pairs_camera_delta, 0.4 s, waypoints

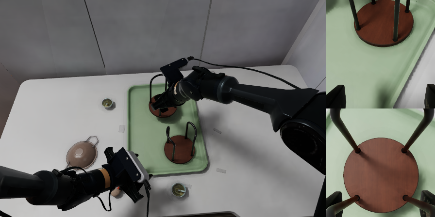R 18 -30 724, -28 14 95, 84 -43 32, 69. L -62 168 635, 62 -2 79, 58 69 -44, 69. Camera 699, 0 -56 -83

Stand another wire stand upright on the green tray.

R: position x=-1 y=+4 z=+4 rotation rx=+0.0 ry=+0.4 rz=-1.1 grip=-28 | L: position x=+53 y=+63 z=-25 rotation rx=+0.8 ry=+14.8 rz=+12.9 grip=-1
